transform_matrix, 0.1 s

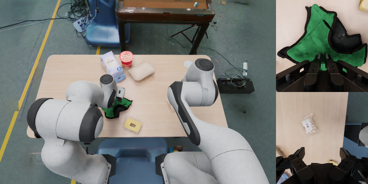R 335 -254 301, 0 -1 -100, -100 -2 0, 85. L 424 157 49, 3 0 -100, -98 21 -2, 10. Camera -1 7 1105, 42 -2 -91, -1 -100 2
right matrix: 0.015 -1.000 -0.002 0.335 -1.000 -0.015 -0.015 -0.254 0.015 0.002 -1.000 0.301; gripper: 0.085
left matrix: -0.208 -0.978 0.025 0.424 -0.978 0.208 0.002 0.157 -0.007 -0.024 -1.000 0.049; gripper: 0.010

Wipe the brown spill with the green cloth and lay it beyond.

left matrix: -0.218 -0.976 0.000 0.429 -0.976 0.218 0.002 0.120 -0.001 0.001 -1.000 0.034; gripper: 0.000
